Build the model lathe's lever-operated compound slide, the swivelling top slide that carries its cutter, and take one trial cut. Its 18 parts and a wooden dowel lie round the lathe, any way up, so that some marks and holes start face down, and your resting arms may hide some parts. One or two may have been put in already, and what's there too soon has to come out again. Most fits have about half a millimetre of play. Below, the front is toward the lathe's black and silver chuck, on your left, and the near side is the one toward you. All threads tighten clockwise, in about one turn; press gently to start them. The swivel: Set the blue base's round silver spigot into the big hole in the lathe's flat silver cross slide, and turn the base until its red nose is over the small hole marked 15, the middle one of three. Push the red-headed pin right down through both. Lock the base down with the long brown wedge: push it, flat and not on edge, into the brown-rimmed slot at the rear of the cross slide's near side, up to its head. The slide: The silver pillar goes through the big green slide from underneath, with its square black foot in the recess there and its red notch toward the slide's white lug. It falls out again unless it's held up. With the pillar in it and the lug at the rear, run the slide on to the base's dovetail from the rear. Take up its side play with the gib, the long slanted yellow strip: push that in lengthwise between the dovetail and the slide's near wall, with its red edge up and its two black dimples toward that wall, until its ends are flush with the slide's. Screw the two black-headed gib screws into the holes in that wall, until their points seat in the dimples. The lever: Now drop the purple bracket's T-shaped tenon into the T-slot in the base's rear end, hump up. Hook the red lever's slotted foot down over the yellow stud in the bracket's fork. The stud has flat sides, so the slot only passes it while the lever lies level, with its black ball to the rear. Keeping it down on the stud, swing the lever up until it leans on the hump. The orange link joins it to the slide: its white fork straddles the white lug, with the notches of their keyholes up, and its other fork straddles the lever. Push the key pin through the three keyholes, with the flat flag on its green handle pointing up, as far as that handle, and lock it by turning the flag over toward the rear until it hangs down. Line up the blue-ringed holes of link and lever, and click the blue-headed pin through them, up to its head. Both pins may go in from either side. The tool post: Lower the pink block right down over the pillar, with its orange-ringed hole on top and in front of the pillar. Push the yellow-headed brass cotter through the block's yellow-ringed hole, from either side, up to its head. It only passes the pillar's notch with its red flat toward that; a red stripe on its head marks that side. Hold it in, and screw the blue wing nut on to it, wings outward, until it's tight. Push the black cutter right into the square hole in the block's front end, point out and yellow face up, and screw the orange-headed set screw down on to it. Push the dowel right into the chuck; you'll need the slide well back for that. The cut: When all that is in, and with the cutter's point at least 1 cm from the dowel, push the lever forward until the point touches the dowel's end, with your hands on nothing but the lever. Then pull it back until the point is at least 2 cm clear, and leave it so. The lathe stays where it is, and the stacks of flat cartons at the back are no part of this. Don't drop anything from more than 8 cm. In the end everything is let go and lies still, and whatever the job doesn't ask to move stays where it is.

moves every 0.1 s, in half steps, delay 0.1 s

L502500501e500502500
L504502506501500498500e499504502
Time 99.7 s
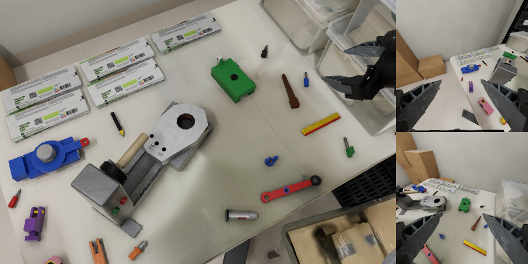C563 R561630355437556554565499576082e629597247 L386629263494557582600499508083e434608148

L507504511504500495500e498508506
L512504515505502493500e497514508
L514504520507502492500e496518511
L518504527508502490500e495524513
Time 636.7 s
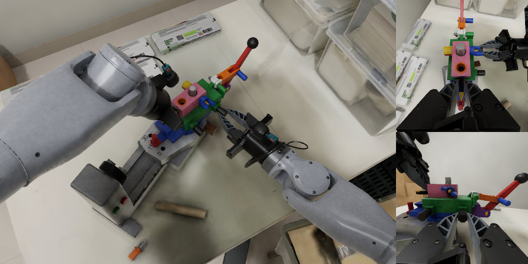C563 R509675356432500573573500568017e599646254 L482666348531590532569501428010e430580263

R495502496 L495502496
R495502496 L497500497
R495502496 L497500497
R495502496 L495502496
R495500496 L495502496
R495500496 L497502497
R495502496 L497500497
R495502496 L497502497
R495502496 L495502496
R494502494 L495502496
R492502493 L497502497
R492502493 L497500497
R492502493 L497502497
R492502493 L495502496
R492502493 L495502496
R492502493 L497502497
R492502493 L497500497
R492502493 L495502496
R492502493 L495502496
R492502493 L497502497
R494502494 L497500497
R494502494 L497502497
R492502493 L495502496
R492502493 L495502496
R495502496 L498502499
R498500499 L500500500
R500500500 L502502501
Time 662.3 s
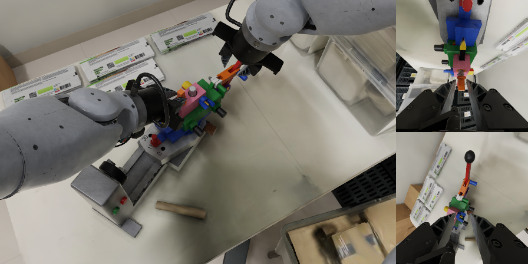C563 R513644362477595520586529457029e565535298 L488654354554560559426500567022e439559262

L488484487
L475472474
L454462467
L444462459
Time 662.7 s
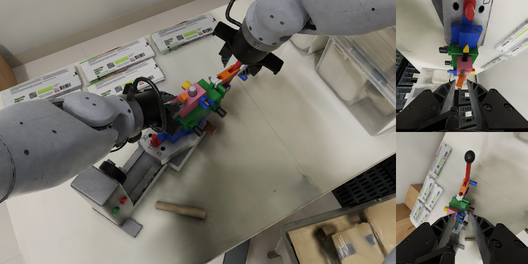C563 R513644362477595520586529457029e564535298 L487653349555560558427500568023e438556260

L450468461
R477500492493506495500 L452468462
R457500485489512490500 L449466457
R442500484488512487500 L444466455
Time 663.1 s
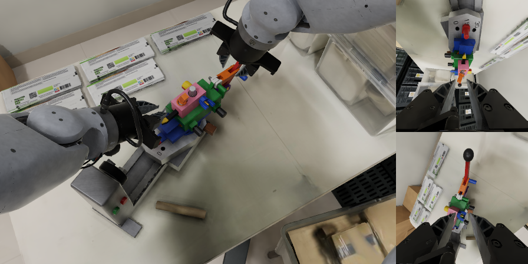C563 R511644361480596518584526453029e562535299 L478648340554561558427500568023e433550252

R462502489493506491500 L463474472
R455502489491508490500 L483484494
R447502482488514487500 L495490502
R438502483489510488500 L495490502
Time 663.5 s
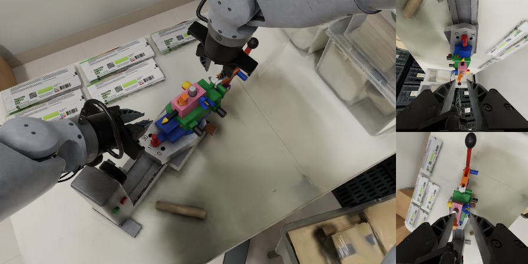C563 R501643358489599512581516443029e552536300 L472645335554561558427500568023e430547247

R462504489492506493500 L495490502
R469508491494504494500 L494490504
R474510491492506493500 L494490504
R470510489494504494500 L494490504
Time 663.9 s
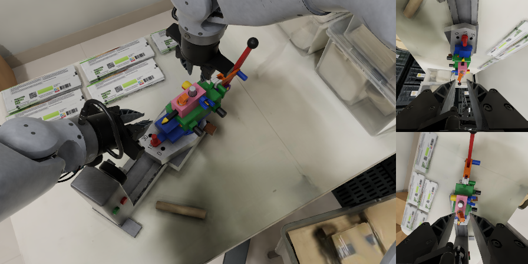C563 R494643356495600506578508438029e543539301 L472645335554561558427500568023e430547246

R477508492495504496500 L494490504
R482506492495504496500 L494490504
R485506495 L497494503
R485506495497502497500 L499496502
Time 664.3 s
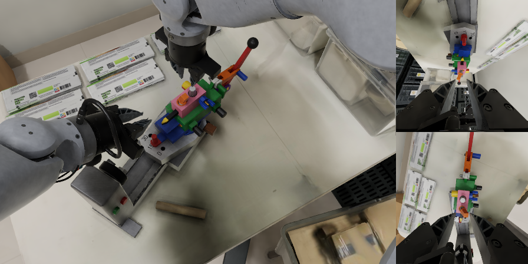C563 R489644355498600503576504435029e538542302 L472645335554560559426500568023e430547246

R489506494
R489504494496502499500
R489504494
R489504496499502497500
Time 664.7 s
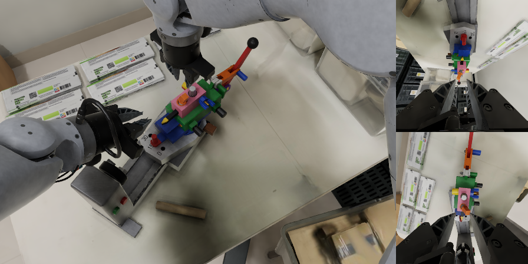C563 R487645354499600501575501433029e536544302 L472644335554560559426500568023e430547246

R493504495
R497502497
hold
hold
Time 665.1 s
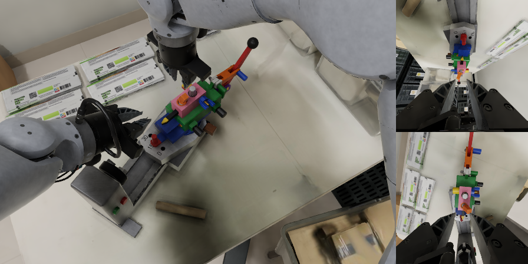C563 R486645354501600501574500433029e534544302 L472644335554560559426500567023e430546246

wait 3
R499506496499506502523
R499510491499516504523
R500514494499510502512
R503514499
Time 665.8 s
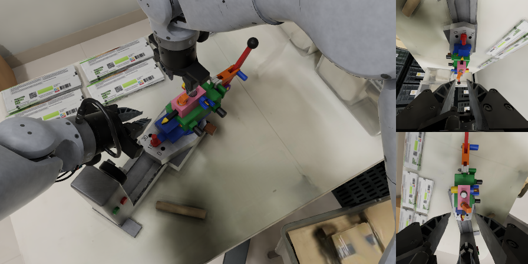C563 R486647353499600501570501428050e535545303 L472644335554560559426500567023e430546246

R503520499
R503524499
R504524499
R504516499
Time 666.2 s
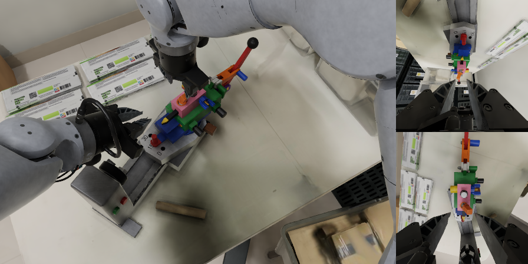C563 R486650352499600501570502428051e534546303 L472644335554560559426500567023e430546246

R504514499
R502514501
R504514501
R504514501
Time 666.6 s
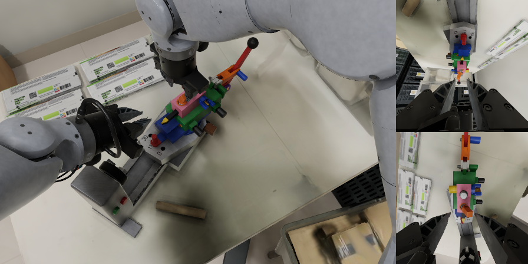C563 R486652352499600500570501428051e533547304 L472644335554560559426500567023e430546246

R504512501
R502512501
R502508501500500500478
R502504501500500500479
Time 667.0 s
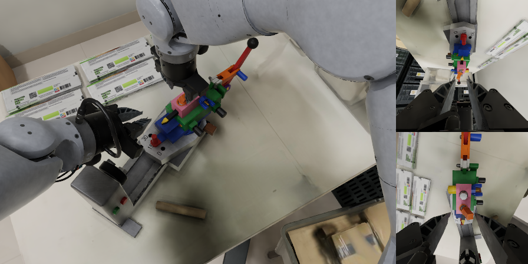C563 R486654352499600500570501428046e533548304 L472644335554560559426500567023e430546246

R504502501500500500488
hold
hold
hold
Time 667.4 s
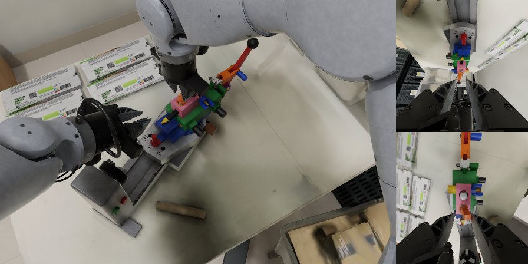C563 R486655352499600500570501428030e533548304 L472644335554560559426500567023e430546246

hold
R502500501500500500470
R502500501500500500470
R500500500500500500484
R500500500500500500488
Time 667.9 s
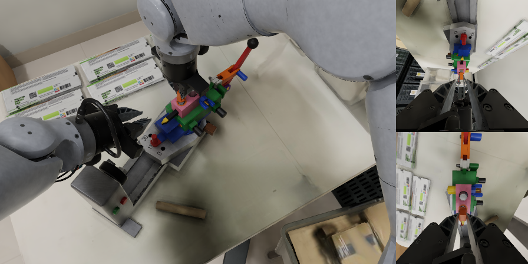C563 R486655352499600500570501428013e533548305 L472644335554560559426500567023e430546246

R500500500500500500488
R500500500500500500488
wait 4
R500502500
R501506498
R501506498500530500490
R501506498498558499490
R501506498499564497490
R500506500501564498490
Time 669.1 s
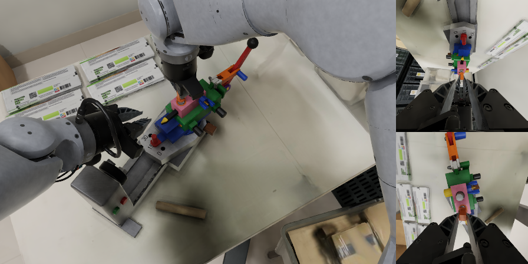C563 R486655353498600500547501412013e533548304 L472644335554560559426500567023e430546246

R500506500500562500490
R501506498498562499490
R501506498498564499490
R501504498498564499490
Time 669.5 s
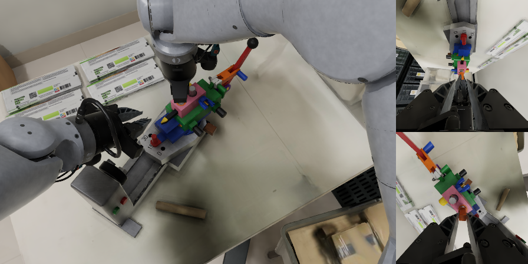C563 R486655353499600501500501400013e532548305 L472644335554560559426500567023e430546246

R501504498498564499490
R501506498498564499490
R501506498500564500490e465496479
R501504498500562500490e450494468
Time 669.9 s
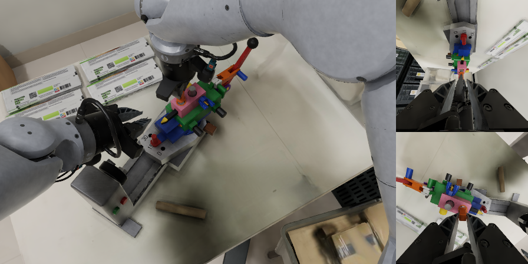C563 R486655353498600500451499413013e531549304 L472644335554560559426500567023e430546246

R503504499499560496490
R503504499499562496490
R503504499499562496490
R503504499501562496490
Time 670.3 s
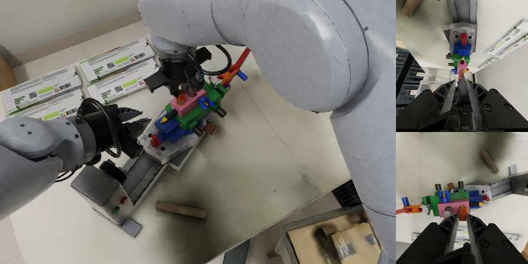C563 R486655353498600500416498446013e522548298 L472644335554560559426500567023e430546246

R503504499501562498490
R503504499499562497490e489506494
R503504499499562496490e509500510
R501504496498564499490
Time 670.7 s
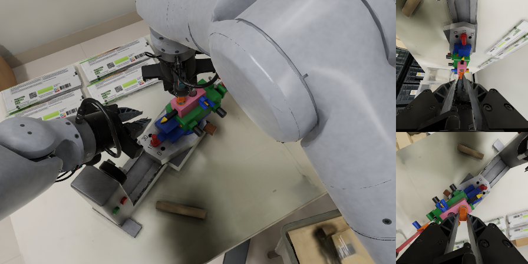C563 R486656353499600501400499492013e516550294 L472644335554560559426500567023e430546246

R501504498497564501490
R501504498498564499490
R501504498498564499490e520498515
R501504496500562500490e524496517
